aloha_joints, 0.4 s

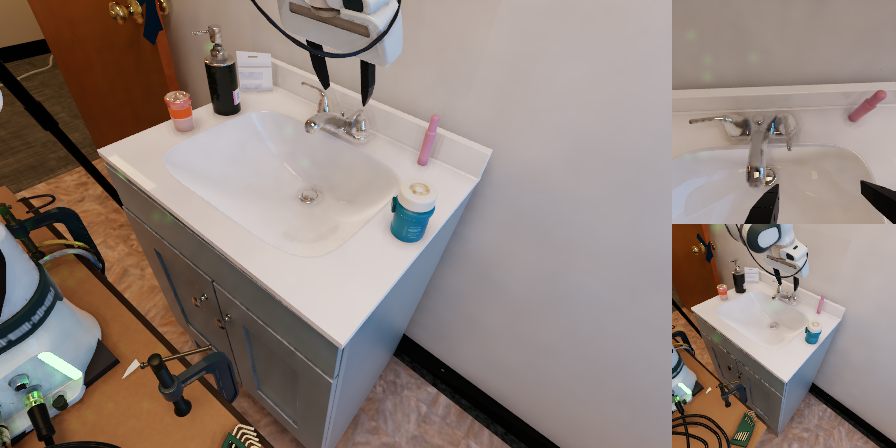R joints -59 -7 51 -139 10 153 33, 533 -86 158, 32 -1 -95, -2 -100 0, 80. Camera 37 -415 432, 59 38 -71, 60 -80 7
[-1.038, -0.130, 0.886, -2.433, 0.181, 2.678, 0.577, 0.99]

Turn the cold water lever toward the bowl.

[-1.047, -0.127, 0.891, -2.422, 0.187, 2.669, 0.569, 1.00]
